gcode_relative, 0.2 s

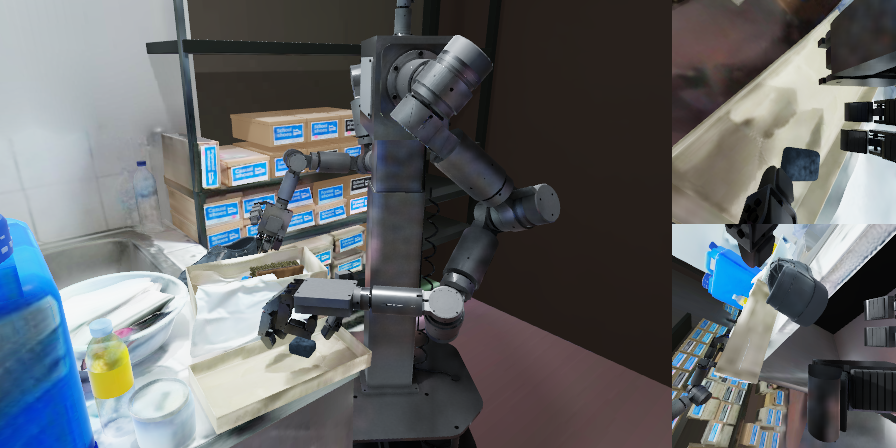R 399 -155 44, 22 98 0, 14 -3 99, 113, tips -60 -33 151, -97 -161 147, -73 -182 144, -6 -90 64. L 246 420 68, 5 -16 -99, 98 20 1, 70, tips -58 72 136, -70 147 128, -50 177 130, -11 105 32. Base. Camera 221 1184 581, -5 -94 -34, -100 5 0

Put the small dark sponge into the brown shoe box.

T1 G91 G1 X0.0 Y0.0 Z0.0 A0.0 B0.0 C0.0 S113.4
T2 G91 G1 X2.9 Y-3.0 Z-18.5 A3.5 B-0.5 C1.6 S72.2
